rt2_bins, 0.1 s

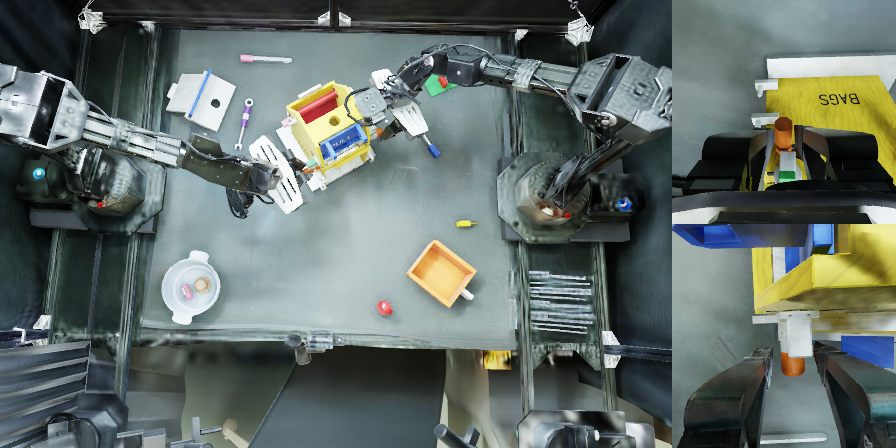R 115 -97 115, -28 39 -88, 85 52 -4, 26. L 24 51 118, 28 -40 -87, 85 52 4, 15. Camera -267 -11 1064, 19 0 -98, 2 -100 1

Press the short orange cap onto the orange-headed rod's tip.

0 128 128 128 128 128 128 148 127 128 128 128 129 128 146
